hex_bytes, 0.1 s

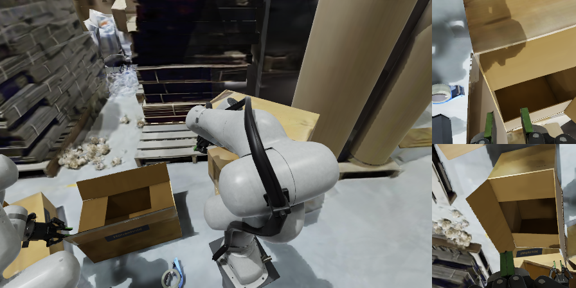R -97 677 751, -48 84 24, 9 32 -94, 1. L -754 1038 518, 52 78 33, -30 -20 93, 30. Camera 1403, 0 65 76, 100 1 0

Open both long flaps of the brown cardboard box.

7FE80180B800800800FFE7FD807801800800800A9A
